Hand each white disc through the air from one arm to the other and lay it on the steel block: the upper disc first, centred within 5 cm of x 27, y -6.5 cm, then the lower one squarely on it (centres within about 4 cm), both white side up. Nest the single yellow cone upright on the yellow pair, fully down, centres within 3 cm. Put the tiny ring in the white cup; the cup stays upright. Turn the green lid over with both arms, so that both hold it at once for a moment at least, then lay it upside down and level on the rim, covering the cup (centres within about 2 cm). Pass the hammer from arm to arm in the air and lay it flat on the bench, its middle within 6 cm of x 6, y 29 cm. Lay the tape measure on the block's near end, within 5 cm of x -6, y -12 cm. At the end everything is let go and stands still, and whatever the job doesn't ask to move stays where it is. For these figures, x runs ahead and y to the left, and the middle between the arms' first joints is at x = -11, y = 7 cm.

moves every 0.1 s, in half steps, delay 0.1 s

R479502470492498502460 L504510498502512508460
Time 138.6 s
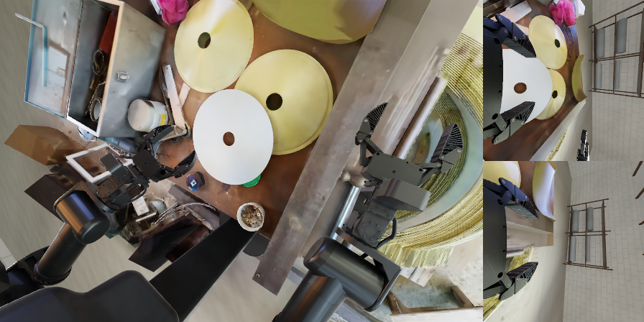C614 R540630263536527589593501462106e477593131 L406630251553557563577499436105e323562149

R458504440484496503460 L508520498504526518460
R436506409478494504460e504484394 L511530499508538525460e439510589
R424506392474494506460e509474380 L514534498508546530460e437508608
R413510384471490505460 L513538498509548533460
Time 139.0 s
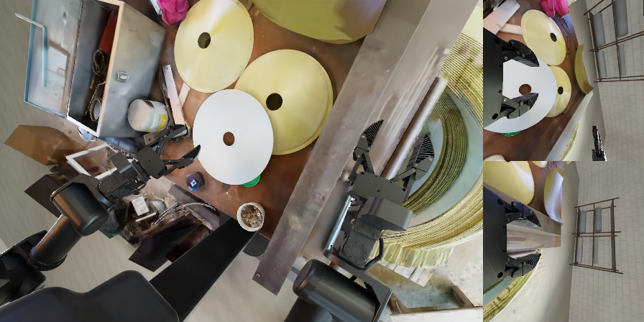C614 R532631250533539586593500464065e476592118 L407635250556563553562510422065e316564160

R410508388472490507464 L517534498508548531460
R418506384472492507477 L516536497508548531460
R418504386472492507490 L515534499508548531466
R418506384472492507500 L514536498508548531479
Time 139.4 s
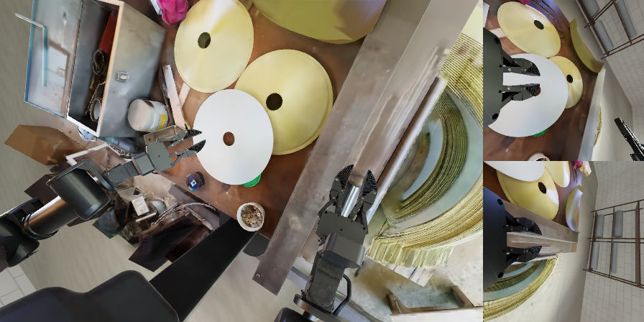C614 R515633227526557578595498470027e474585098 L410643249556574538528526408013e309565182

R418506386472494507500 L515536499508548531493
R418508384470494508500 L514536498508548531500
R418506386472492507500e487446435 L515536499508548531500
R418504386472492507500e490442438 L515536499508548531500
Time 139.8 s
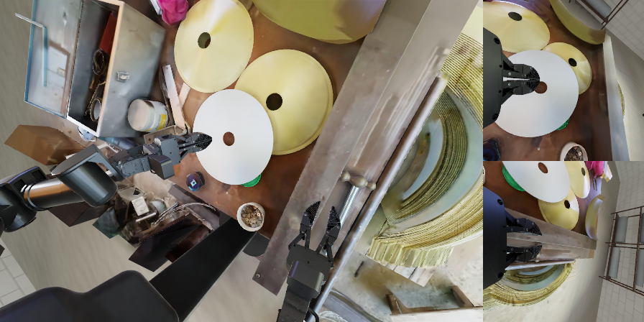C614 R498635204519573566597497475025e469576084 L412651248548584524489533406000e310566205

R418508384470492508500 L516536501508548531500
R418506384470492508500 L514536502508548531500
R418506384470492508500 L512536501508548531500
R414506386470492508500 L513536500508548531500
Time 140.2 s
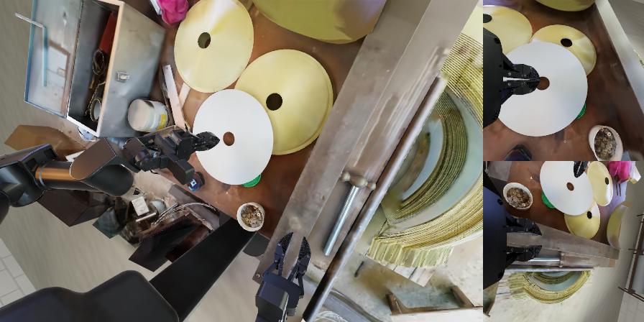C614 R480636178512587548598497482025e466563072 L414660247532594514446530421000e319569222

R414508386472492507500 L516538501508548531500
R413508384471492509500 L516530501508538525500
R411508381469492510500 L510524502507530519500
R416514385472492507500 L506512499503516510500
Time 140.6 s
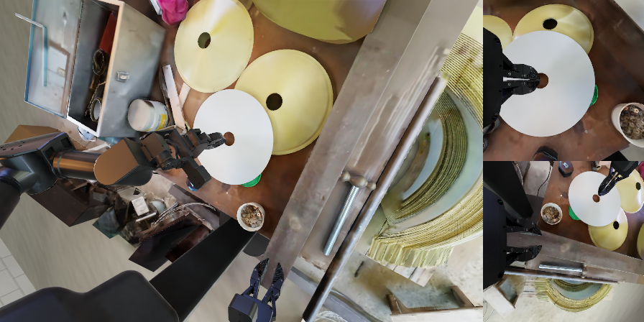C614 R464638155506595530599498487025e464551065 L416666247517598512422521441000e327572229

R415524388475492508500e516438474 L503504501
R435544416483496506500e526458485
R460558444493498503500
R483540473
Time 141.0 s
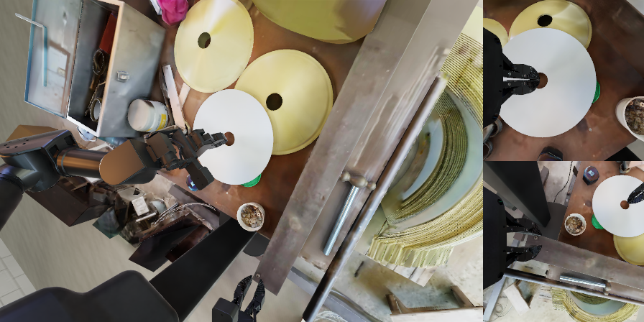C614 R453644141502598520599500490025e466543062 L416667247516598512420520443000e329572230

R492514484
hold
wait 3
R498512501
R497524504
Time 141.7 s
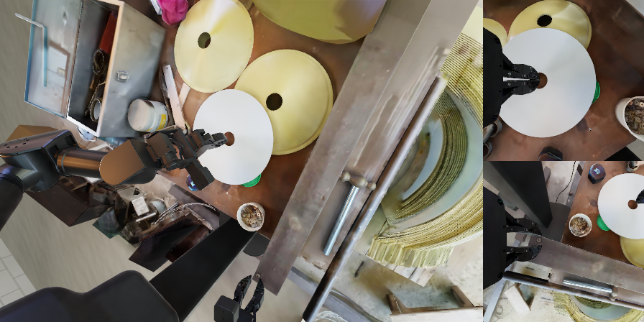C614 R451648138502598519600500490025e468542062 L416667247516598512420520443000e329572230

R497530504
R499528503
R499522503
R501516502
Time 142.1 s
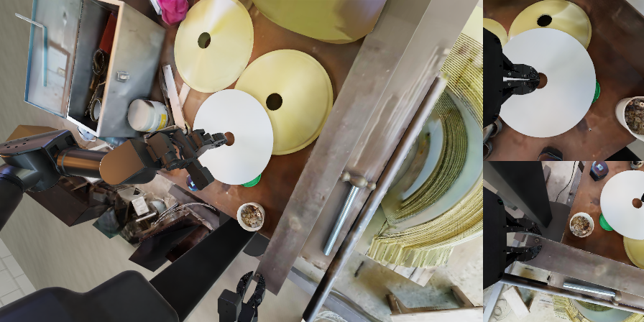C614 R451653138502598519600500491025e468545063 L416667247516598512420520443000e329572230

R499508503
hold
hold
hold
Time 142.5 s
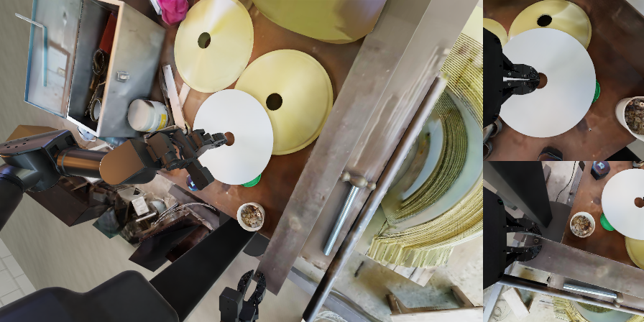C614 R451654138501598519600500490025e468546063 L416667247516598512420520443000e329572230

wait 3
R501500502500500500475
R501502502500500500475
R500502500500500500483
R499500498500500500491
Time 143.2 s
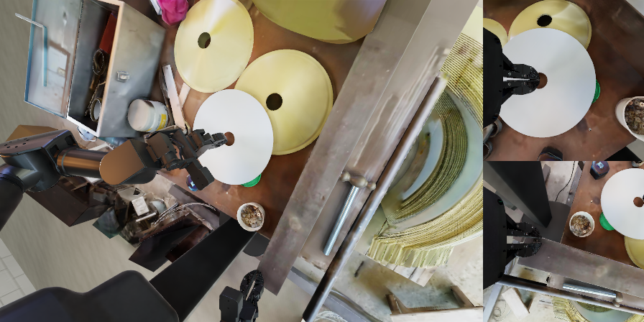C614 R451654139502598519600500490010e468546063 L416667247516598512420520443000e329572230

R501500497500500500491
R500502496498500501491
hold
hold
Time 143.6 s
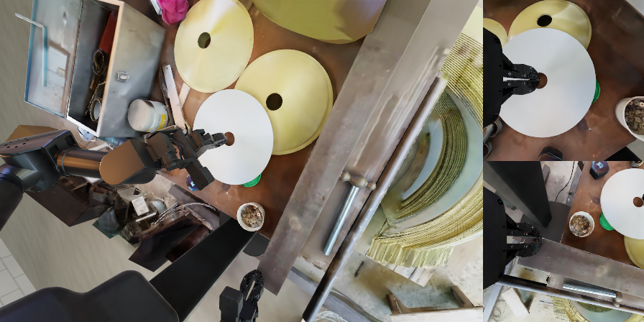C614 R451654139502598519600500490010e468546063 L416667247516598512420520443000e329572230

R502474514500498500491
R506448530503494501491
R494456576514478502491
R482480600521460503491
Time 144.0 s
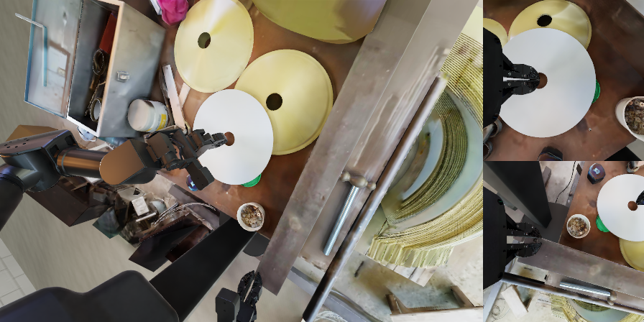C614 R451648145499598521600501497010e472551066 L416667247516598512420520443000e329572230

R474498612527450505491
R475508610527448505491
R476522603524450504491
R475530601524452504491
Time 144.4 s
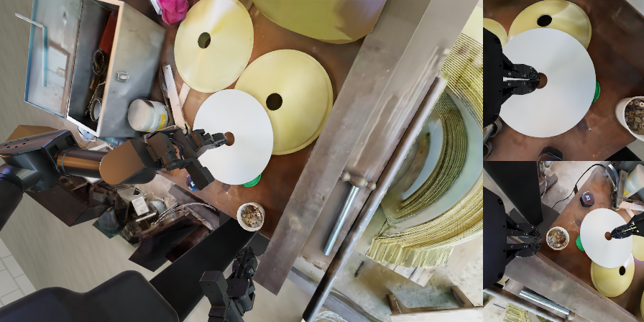C614 R445649164487593534596504527010e486563076 L416667247516598512420520443000e329572230

R477550576518466500491
R481568549511478499491
R477578522503490501491
R486578513
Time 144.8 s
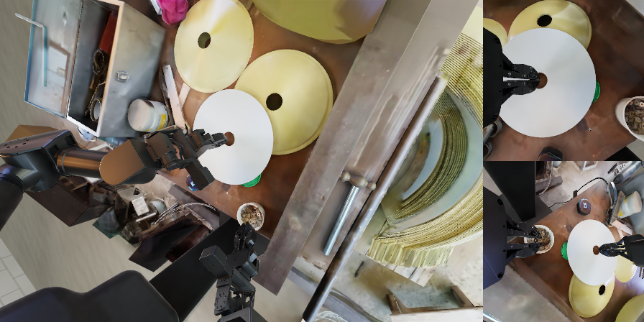C614 R441659178478588541588501547010e496572090 L416667247516598512420520443000e329572230

R487564504
R490550503
R495526503
R497508499
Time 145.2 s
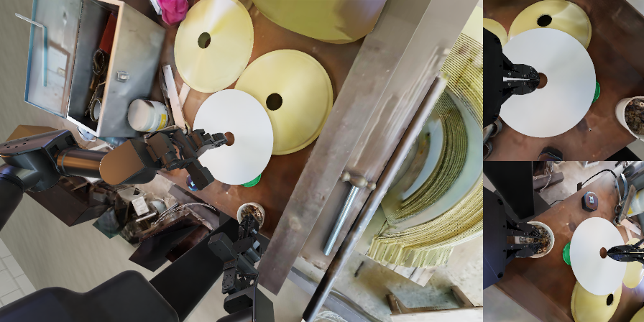C614 R438671179478589541588500548010e493576093 L416667247516598512420520443000e329573230

hold
hold
R500500500500500500519 L502508499
R500500500500500500519 L502516499
R502500499500500500516 L502520499
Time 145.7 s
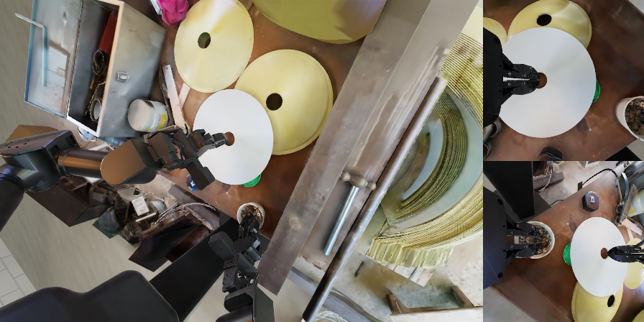C614 R438671179478589540588500548017e493576093 L416668247516598512420520443000e330573230

R502500499500500500506 L503524501
R505464496 L505522497
R510430493 L505520496
R514390493 L510510493
